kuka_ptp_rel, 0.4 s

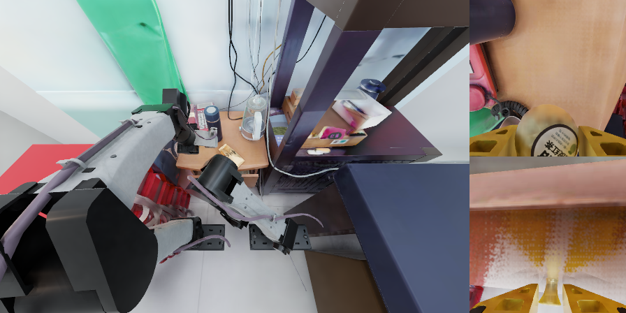R joints 62 141 19 78 37 44, 224 62 261, 79 22 -57, 13 -97 -19, 14. L joints 4 79 59 -47 2 92, 316 165 493, 39 -1 -92, -92 -2 -39, 34. Camera 0 5 914, 52 0 -85, 0 -100 -1

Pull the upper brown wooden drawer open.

R: PTP_REL {A1 3.47, A2 -1.49, A3 -2.71, A4 -1.03, A5 -0.84, A6 4.08}
R: GRIP(0.0)
L: GRIP(31.6)
